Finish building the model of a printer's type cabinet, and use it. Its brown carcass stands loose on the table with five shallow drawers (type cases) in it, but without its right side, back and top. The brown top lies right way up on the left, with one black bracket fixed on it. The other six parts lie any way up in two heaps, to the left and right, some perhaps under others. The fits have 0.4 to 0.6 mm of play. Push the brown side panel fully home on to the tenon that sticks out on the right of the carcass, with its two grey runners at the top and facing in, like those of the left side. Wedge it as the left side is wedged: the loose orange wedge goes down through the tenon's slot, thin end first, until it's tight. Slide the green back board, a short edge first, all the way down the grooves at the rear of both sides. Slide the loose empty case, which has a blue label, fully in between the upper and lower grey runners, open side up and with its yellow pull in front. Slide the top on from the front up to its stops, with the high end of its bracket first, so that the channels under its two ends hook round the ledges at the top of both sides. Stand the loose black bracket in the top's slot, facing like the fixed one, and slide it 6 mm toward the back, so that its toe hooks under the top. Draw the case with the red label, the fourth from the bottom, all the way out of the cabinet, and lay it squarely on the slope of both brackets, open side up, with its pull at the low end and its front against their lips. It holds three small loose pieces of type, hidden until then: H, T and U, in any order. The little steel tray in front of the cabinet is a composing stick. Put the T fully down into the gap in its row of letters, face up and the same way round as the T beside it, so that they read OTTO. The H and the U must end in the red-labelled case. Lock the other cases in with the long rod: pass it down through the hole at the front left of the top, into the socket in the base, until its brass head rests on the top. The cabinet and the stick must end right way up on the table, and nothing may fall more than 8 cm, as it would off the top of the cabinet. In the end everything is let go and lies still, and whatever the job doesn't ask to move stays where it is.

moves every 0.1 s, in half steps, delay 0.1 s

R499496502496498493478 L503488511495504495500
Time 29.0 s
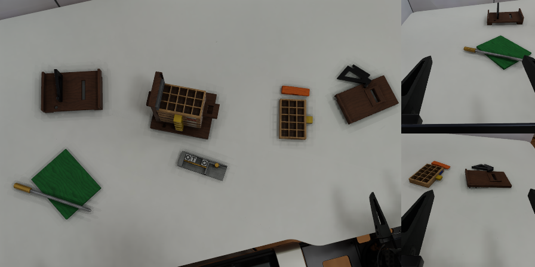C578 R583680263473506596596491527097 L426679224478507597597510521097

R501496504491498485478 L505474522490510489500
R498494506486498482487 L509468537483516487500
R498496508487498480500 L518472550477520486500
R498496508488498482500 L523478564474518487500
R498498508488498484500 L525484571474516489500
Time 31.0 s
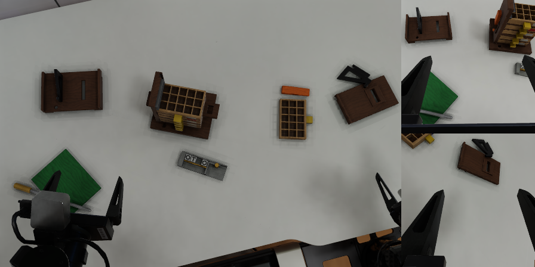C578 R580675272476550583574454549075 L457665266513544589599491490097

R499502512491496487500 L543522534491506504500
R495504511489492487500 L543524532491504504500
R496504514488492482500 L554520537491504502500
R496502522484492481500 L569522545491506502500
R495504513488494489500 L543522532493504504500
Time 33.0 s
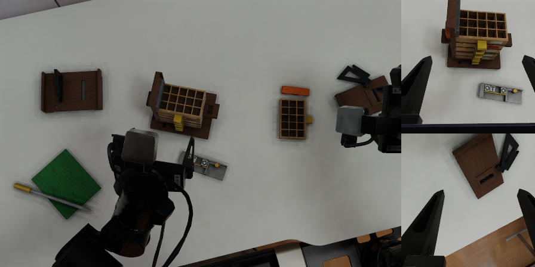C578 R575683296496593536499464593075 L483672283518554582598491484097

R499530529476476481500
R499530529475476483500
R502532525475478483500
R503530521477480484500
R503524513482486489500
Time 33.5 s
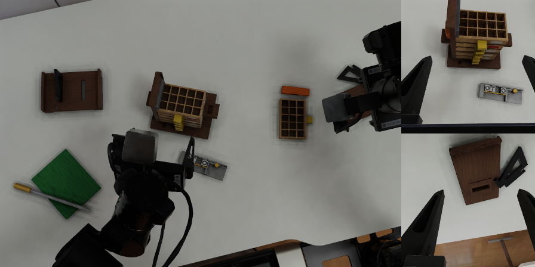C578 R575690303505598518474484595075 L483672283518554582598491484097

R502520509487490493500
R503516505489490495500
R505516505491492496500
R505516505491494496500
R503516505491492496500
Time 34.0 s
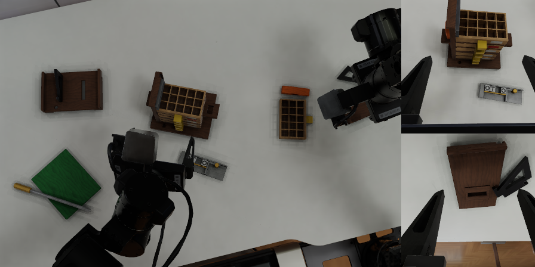C578 R575694305509599509465494593075 L483672283518554582598491484097

R505516505491492494500
R504512501493496496500
R502506499
hold
hold
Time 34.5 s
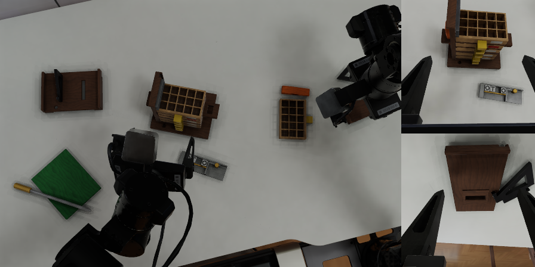C578 R575696306511599506461499592075 L483672283518554582598491484097

hold
R503502497
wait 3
R502516499
R507530498
R507536496
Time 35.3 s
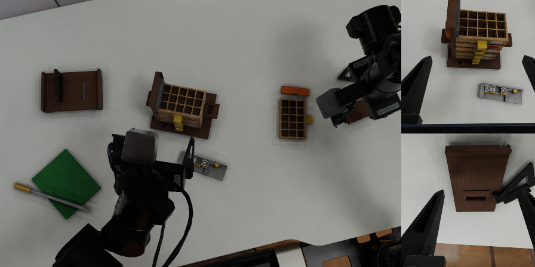C578 R576697306511599505461499592075 L483672283518554582598491484097

R505528495
R502522499
R502518501
R502518501
R502518499
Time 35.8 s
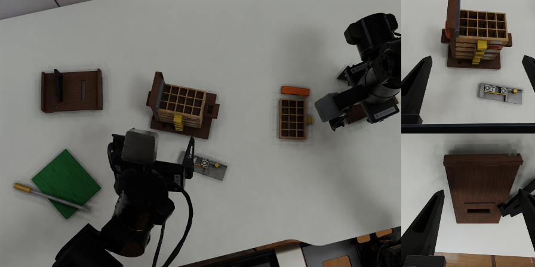C578 R576703306511599505461500592075 L483672283518554582598491484097

R502518499
R502518499
R502512501
R502506501
R500502500498500499460
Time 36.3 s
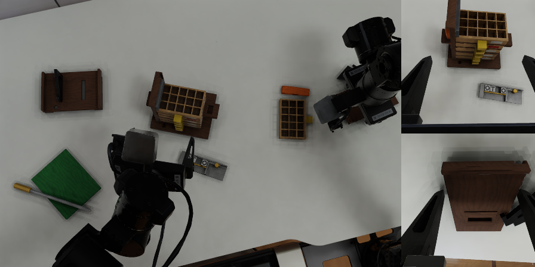C578 R577706306511599505461500592075 L483672283518554582598491484097

R500500500500500500460
R500500500500500500460
R500500500500500500460
R500500500500500500460
hold
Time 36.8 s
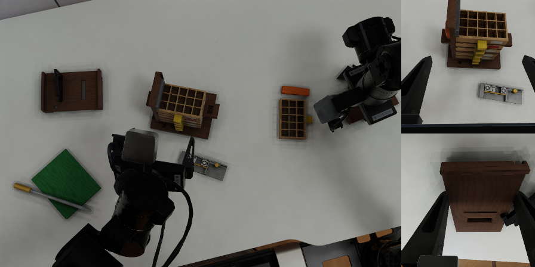C578 R577706306511599504461501592064 L483672283518554582598491484097

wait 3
R506498493
R514494485
R520494478
R520492478
R518494480
R517494482
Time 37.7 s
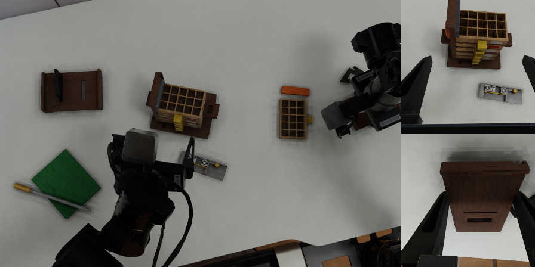C578 R580706302512599503461501592064 L483672283518554582598491484097

R520494480
R520492478
R523492475
R524492473
R510484476499504510490
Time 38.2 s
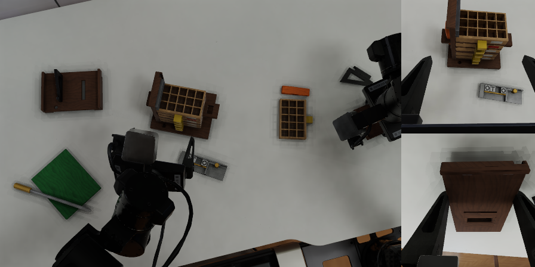C578 R585704297512599503460502592064 L483672283518554582598491484097

R495474480499508520490
R476468488497510526490
R466464497499510529490
R454462502497510528490
R448460503496512530490
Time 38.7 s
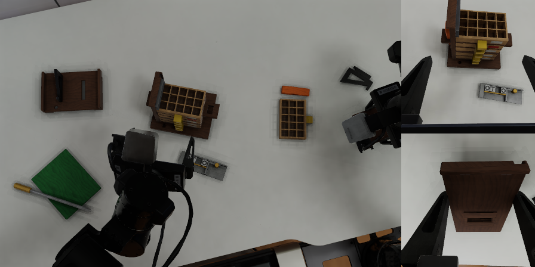C578 R581699293492600500466497594064 L483672283518554582598491484097

R443460506498512532490
R441460505495510534490
R438462507495510536490
R438462509495510536490
R437464504495512536490
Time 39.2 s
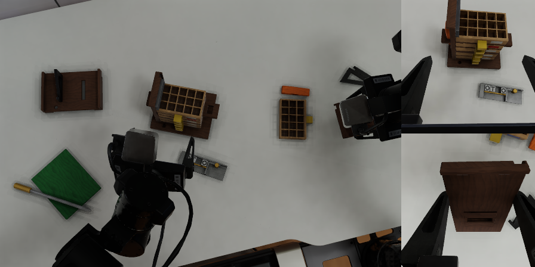C578 R566689294462593498478493597064 L483672283518554582598491484097

R437466504497514536490
R436468506499512535490
R435472504499510535490
R434478501499510537490
R434482499497510536490
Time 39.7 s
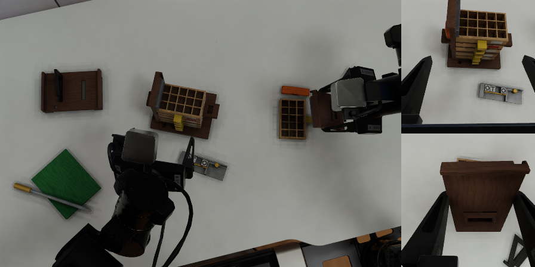C578 R550681296435576501493493599064 L483672283518554582598491484097

R435486497497510534490
R434490499499512535490
R435496496501510537490
R434502493501508537490
R434514491501508535490
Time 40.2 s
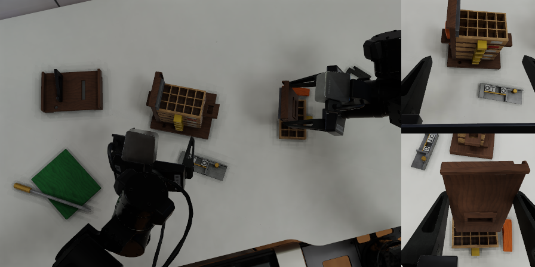C578 R534678298414551509507495600064 L483672283518554582598491484097

R434522491501508537490
R437530490499508535490
R441536489496508530490
R451534489496506524490
R459528489498502516490
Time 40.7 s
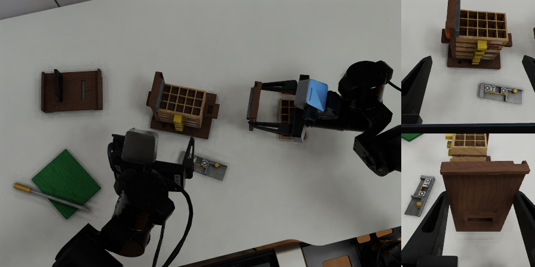C578 R520681298405526517517499599064 L483672283518554582598491484097

R469522494499502510490
R474516495500502508490
R480510497
R484508498
R484500500
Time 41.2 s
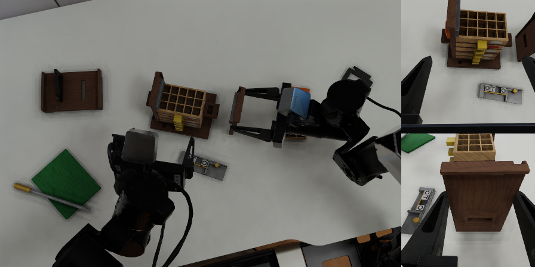C578 R514686297403519518519501598064 L483672283518554582598491484097

R483496502
R483496504
R483498504
R487498503
R494498500
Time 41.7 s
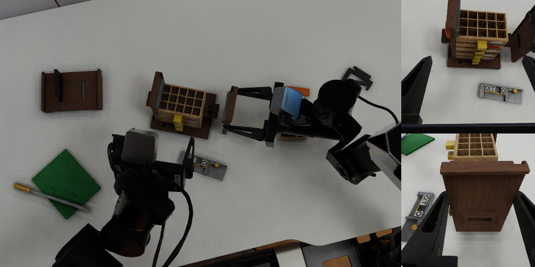C578 R510686297403518518519501598064 L483672283518554582598491484097

hold
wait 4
R493498502
R487500503
R485500502
R489502501
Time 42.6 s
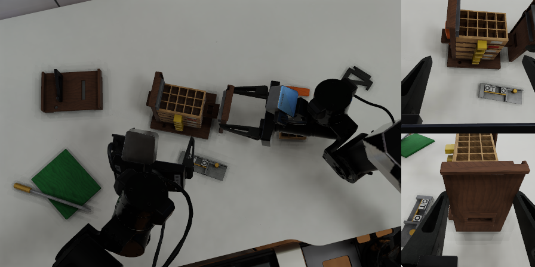C578 R509686298403518518519500598064 L483672283518554582598491484097

R491500502
R494500500
R494500500
R496496501
R496492499
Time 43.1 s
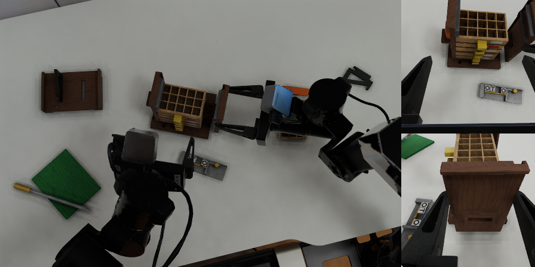C578 R507686298403518518519501598064 L483672283518554582598491484097

R496492499
R496492499
R496496499
R494498500
R491498502
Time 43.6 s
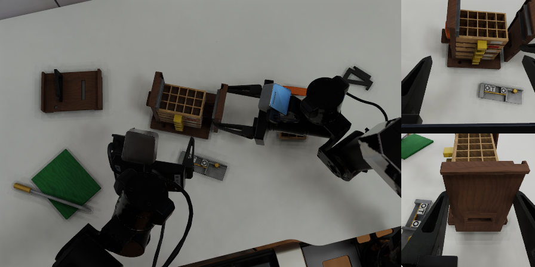C578 R506686298404519519519501598064 L483672283518554582598491484097

R489498501
R489496501
R489496501
R489498501
R489500501
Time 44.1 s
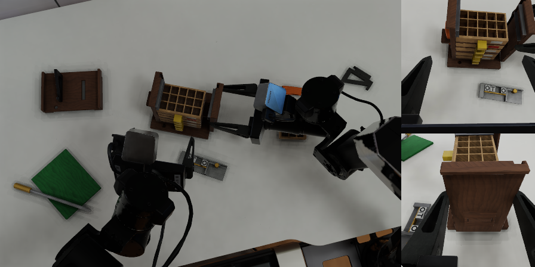C578 R504686299403519518519501598064 L483672283518554582598491484097

R489500501
R500500500
R500500500
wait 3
R500502500501498504490
R494502500
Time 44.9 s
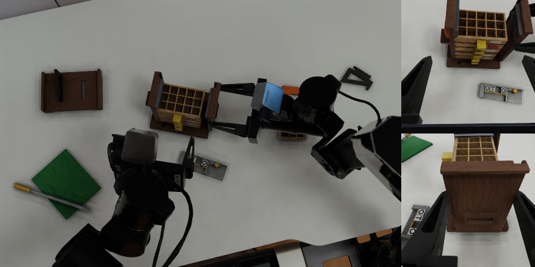C578 R503686299403518518519501598064 L483672283518554582598491484097

R489500501
R491500502
R489500501
R489500501
R487500501
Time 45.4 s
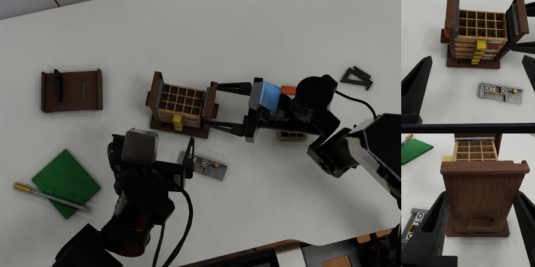C578 R502686299403516518518500598064 L483672283518554582598491484097

R489500501
R491500502
R493500502
R493500502
R494500500
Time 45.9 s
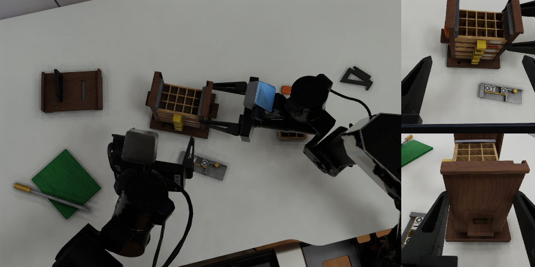C578 R500686300403516518518500598064 L483672283518554582598491484097

R500500500
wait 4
R502500501
R502500501500500500522
R502500501500500500522
R500498500500500500519
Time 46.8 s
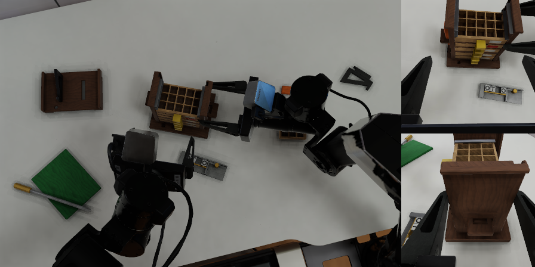C578 R500686300403516518518500598073 L483672283518554582598491484097

hold
hold
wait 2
R515498498
R529494493
R539494494499500496500
